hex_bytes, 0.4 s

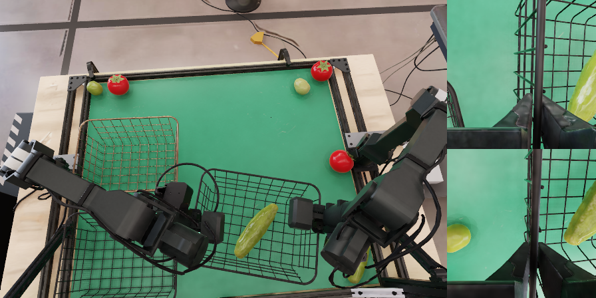R 207 678 91, -20 98 5, -97 -21 15, 6. L -68 688 96, 38 90 20, 92 -36 -14, 3. Camera 867, -1 93 37, 100 1 0

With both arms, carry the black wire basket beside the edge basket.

8F57908DF80784B699FFF55582186E84B8996BAFFF
